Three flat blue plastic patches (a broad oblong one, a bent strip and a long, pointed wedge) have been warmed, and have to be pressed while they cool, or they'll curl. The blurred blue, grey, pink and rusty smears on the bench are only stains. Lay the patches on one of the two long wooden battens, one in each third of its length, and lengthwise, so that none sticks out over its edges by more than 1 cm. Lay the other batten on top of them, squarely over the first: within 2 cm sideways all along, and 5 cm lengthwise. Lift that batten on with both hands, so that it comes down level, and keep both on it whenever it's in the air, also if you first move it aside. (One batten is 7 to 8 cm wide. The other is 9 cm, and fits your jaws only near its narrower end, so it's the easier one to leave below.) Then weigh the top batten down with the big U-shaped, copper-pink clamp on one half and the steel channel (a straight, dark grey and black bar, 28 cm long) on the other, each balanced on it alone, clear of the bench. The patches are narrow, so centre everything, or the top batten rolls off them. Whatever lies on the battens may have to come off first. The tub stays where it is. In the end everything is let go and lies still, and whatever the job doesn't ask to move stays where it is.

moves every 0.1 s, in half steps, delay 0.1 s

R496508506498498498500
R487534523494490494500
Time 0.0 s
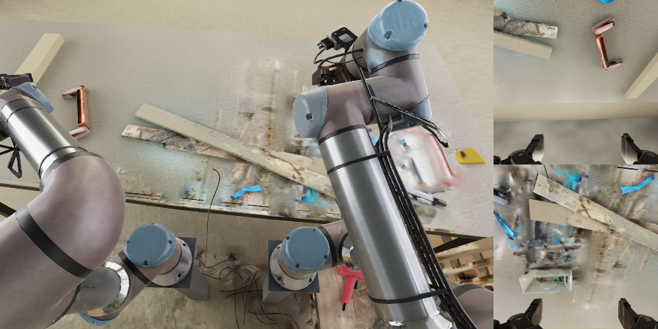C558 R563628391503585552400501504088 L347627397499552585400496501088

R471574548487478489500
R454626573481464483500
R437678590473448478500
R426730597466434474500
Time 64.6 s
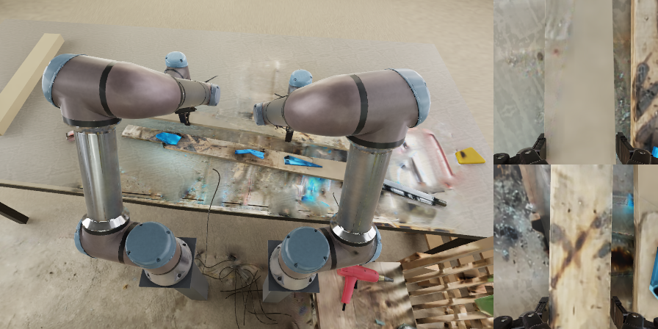C558 R551737434500600501480501402073 L440738456500600499481500402078

R491502452 L491502454
R491502450 L491502452
R491502458 L492502460
R491502458 L492502460
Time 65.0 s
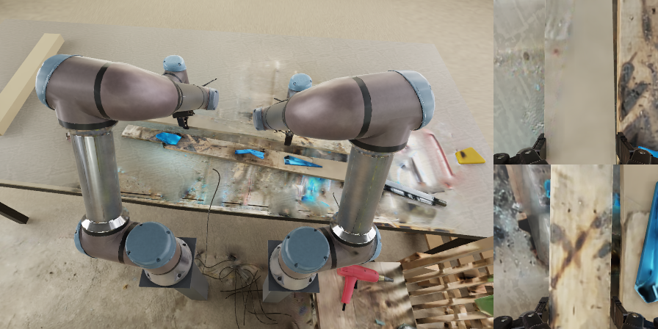C558 R550737429500600501480501402073 L439738451500600499481500402078

R491502456 L491502458
R491502454 L491500456
R491502450 L491500454
R491502450 L491500452
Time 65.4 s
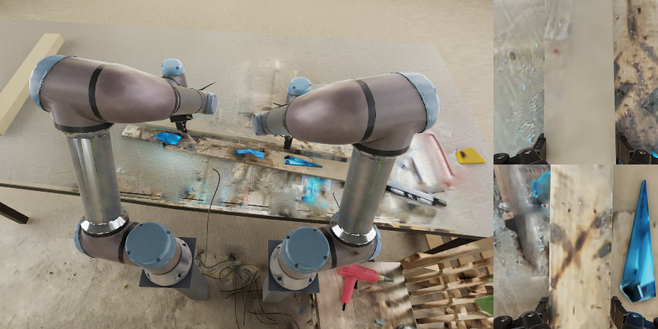C558 R549737424500600501480501402073 L438738446500600499481500402078

R491504448 L491502450
R493504456 L494502460
R493504458 L494502460
R493504458 L494502460
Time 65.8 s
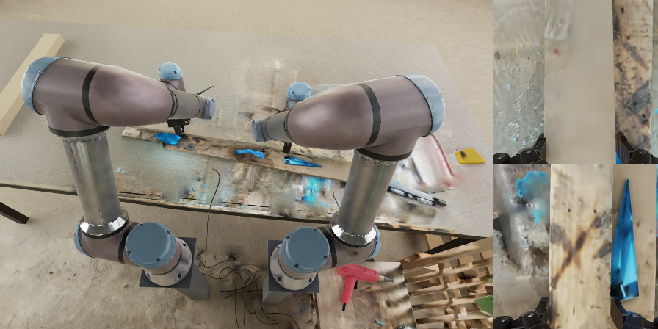C558 R548737419500600501480501402073 L437738440500600499481500402078

R493502458 L494502460
R493502458 L492502460
R494502462 L494502464
R494502464 L494500466
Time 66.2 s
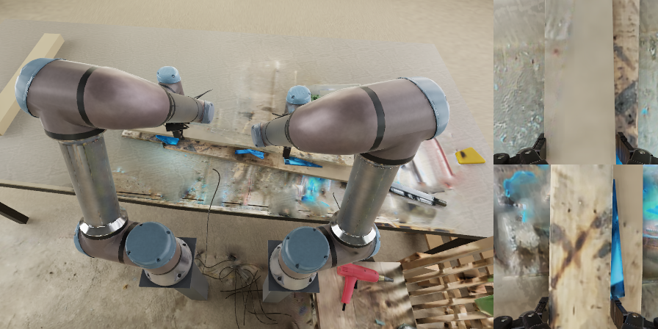C558 R547737414500600501480501402073 L436738436500600499481500402078

R494502466 L494500470
R496504470 L494500472
R496504472 L494502474
R496504474 L497502476
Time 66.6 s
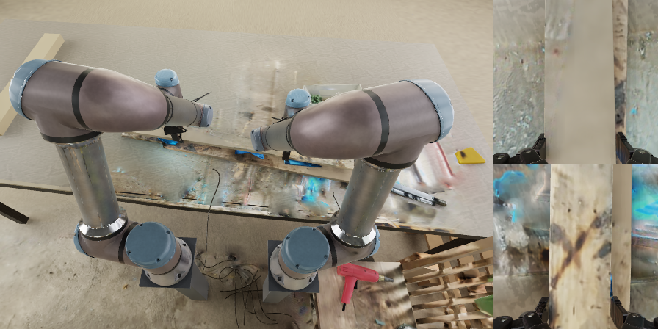C558 R546737411500600501480501402073 L435738432500600499481500402078

R497504480 L497502482
R497504482 L497504484
R499506484 L497504486
R499506484 L497506486
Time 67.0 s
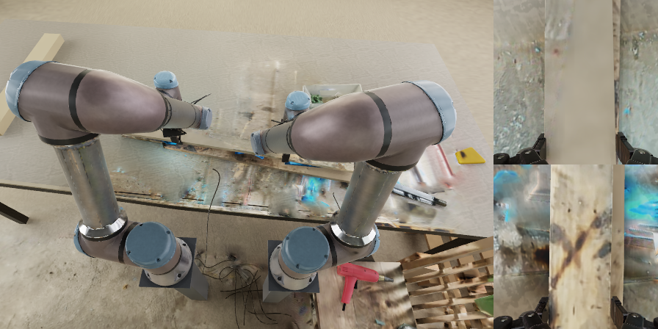C558 R545737408500600501480501402073 L435738430500600499481500402078

R499508484 L499506488
R499508486 L499506488
R499508486 L499506488
R499508488 L499506490
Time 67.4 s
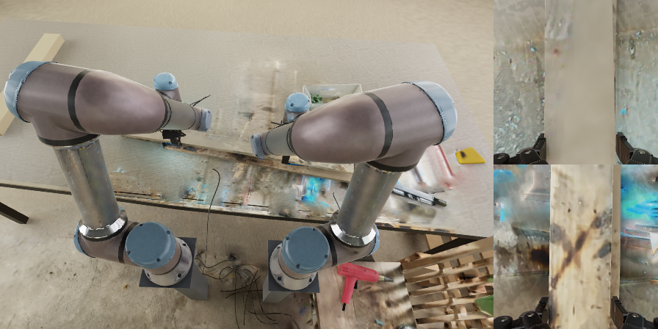C558 R545738407500600501480501402073 L435738429500600499481500402078

R499508488 L499506490
R499506490 L500504492
R500506492 L500506494
R500508494 L500506496
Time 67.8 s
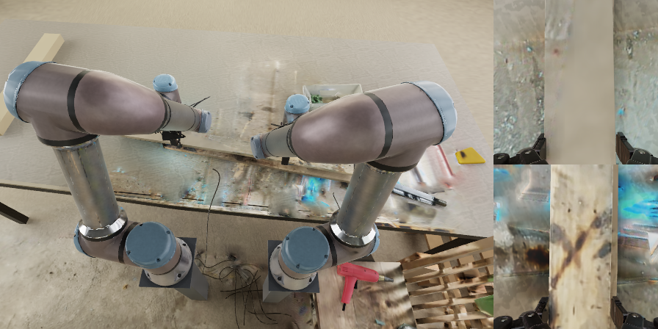C558 R545738406500600501480501402073 L435739427500600499481500402078

R500508496 L500508498
R500510496 L500510500
R500512496 L500510498
R500514496 L500512498
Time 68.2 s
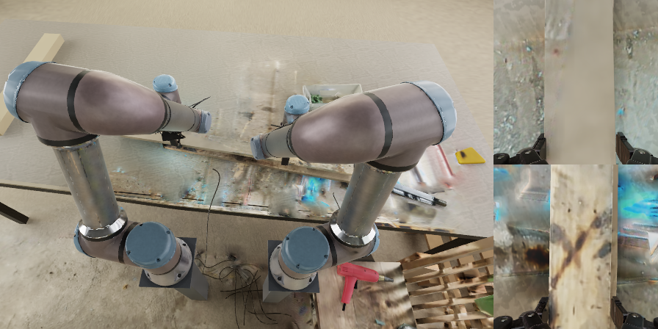C558 R545739406500600501480501402073 L434739427500600500481500402078

R500514496 L500512498
R500514496 L500512498
R502512496 L500512498
R502510496 L502510498
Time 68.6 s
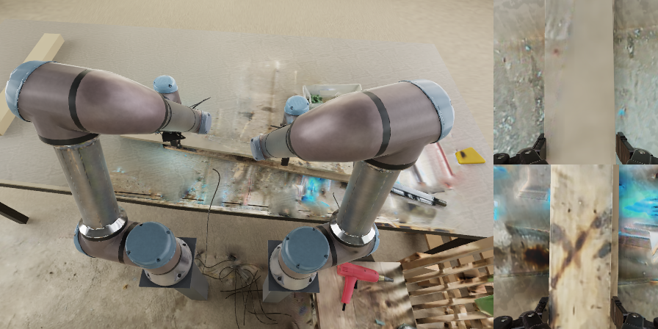C558 R545740406500600501480501402073 L434740427500600500481500402078

R502508496 L502508498
R502506496 L502506498
R500506496 L500506498
R500504496 L500504498
R500504496 L500504498
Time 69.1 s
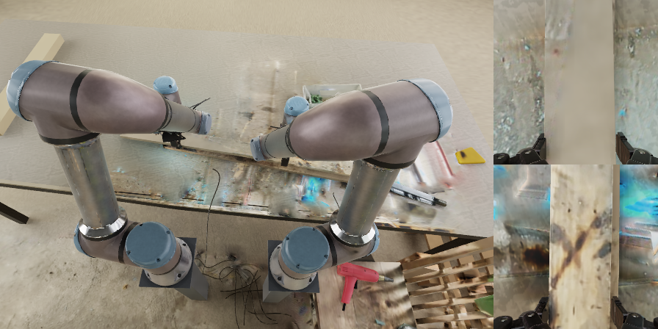C558 R545740406500600501480501402073 L434741427500600500481500402078

R500502496
hold
hold
hold
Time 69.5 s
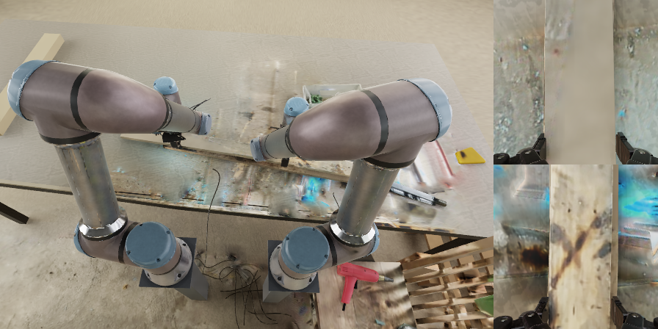C558 R545741405500600500480500402073 L434741427500600499481499402078

hold
R500498502500500500515 L500498502502500500514
R500498502500500500515 L500498502502500500510
R500498502500500500515 L500498502502500500510
R500496502500500500515 L500496500500500500510
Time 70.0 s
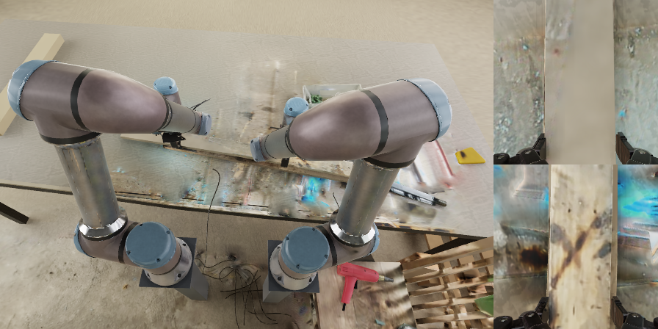C558 R545741405500600500480500402074 L434741427500600500481500402079

R500484504500500500514 L500490498500500500507
R500472504 L500482498
R500462504 L500474496
R500456502 L500470498
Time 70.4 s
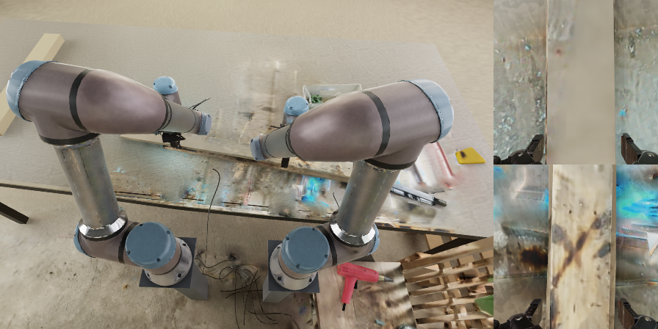C558 R545740405500600500480500402088 L434740427500600500481500402088

R500452502 L500466498
R500450502 L500466500
R500450502 L500466500
R500460502 L500474500
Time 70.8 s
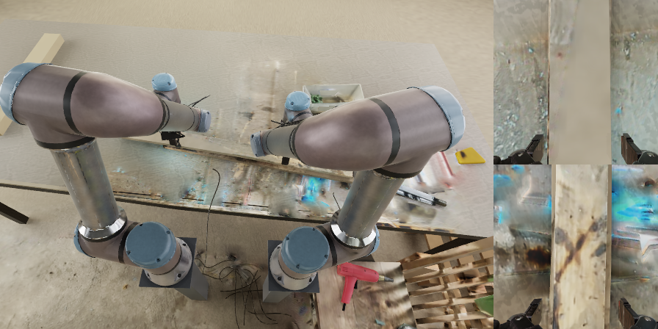C558 R545734405500600500480500402088 L434736427500600500481500402088

R500472502 L500482500
R500484502 L500490498
R500492502 L500494498
R500496502
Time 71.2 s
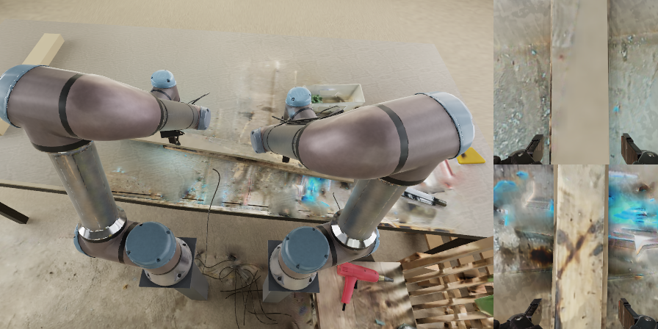C558 R545730405500600500480500402088 L434734427500600500481500402088

hold
hold
hold
hold
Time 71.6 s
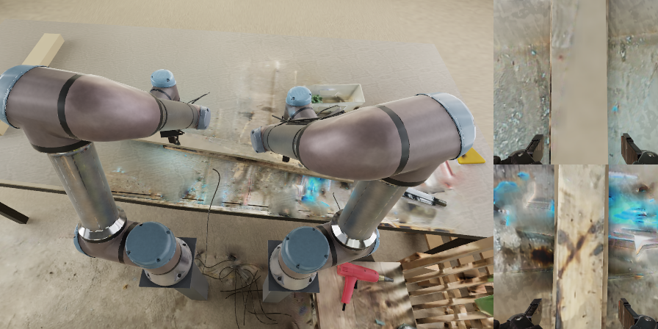C558 R545730405500600500480500402088 L434733427500600500481500402088

hold
R508502503
R537502510500502500500
R581504519500504500500
R636506528500508500500
R694508528500510500500
R750512521500514500500
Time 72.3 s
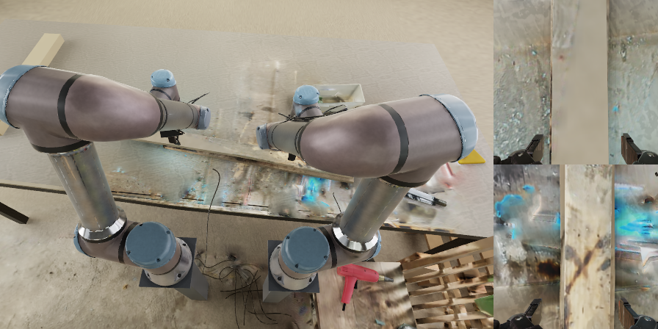C558 R554730407500600500479500402088 L434733427500600500481500402088

R709510513500512500500
R744514495500512500500
R777516469500514500500
R726514468500512500500
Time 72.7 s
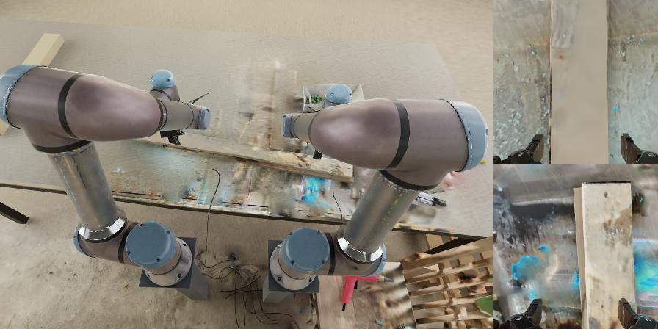C558 R581731410500600500474500404088 L434734427500600500481500402088

R763518438500514500500
R693514446498510500500
R729518416498512500500
R755522384498512500500
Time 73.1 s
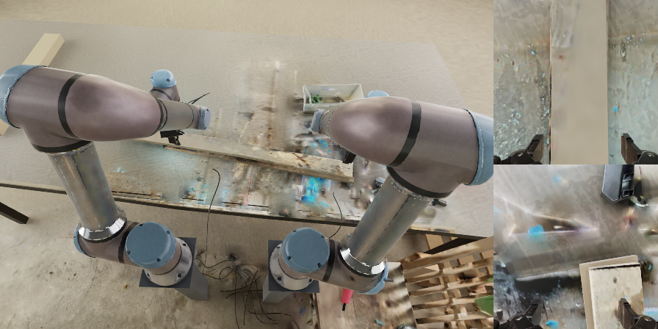C558 R610733404500600501469501405088 L434734427500600500481500402088

R708518399500510500500
R723522372500512500500
R717524352500512500500
R669518379500510500500
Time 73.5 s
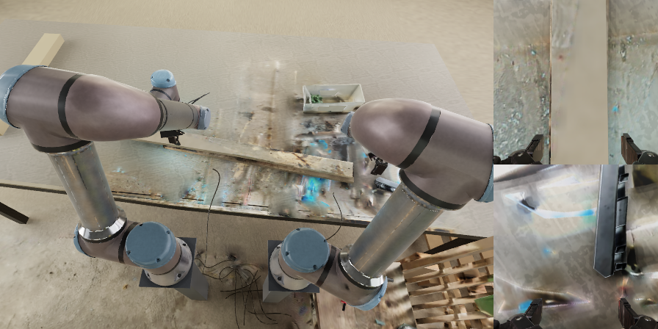C558 R638735392500600500464500407088 L434734427500600500481500402088

R660520370500508500500
R635518379500508500500
R608516397500506502500
R574512427
